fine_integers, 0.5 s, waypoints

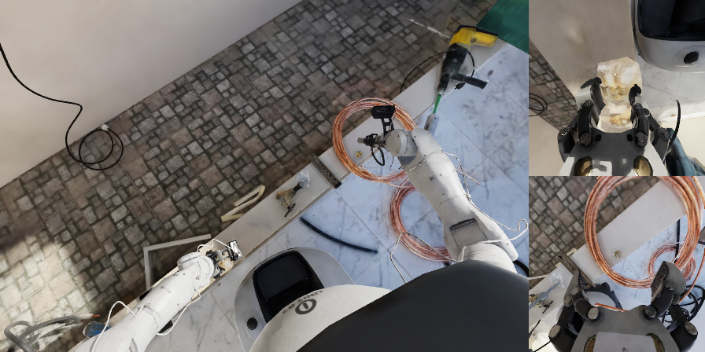R 416 -549 170, 43 -18 -88, -39 -92 0, 120. L 271 199 19, 0 -18 -98, -100 5 0, 45. Camera 229 21 1099, 25 -13 -96, -45 -90 0
41575,-54854,17026,29003,-5812,7227,11950,27135,19935,1910,20779,-21762,1905,4471

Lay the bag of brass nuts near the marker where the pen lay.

41574,-54849,17012,28994,-5795,7242,12019,28842,15737,5927,20794,-21738,1957,0
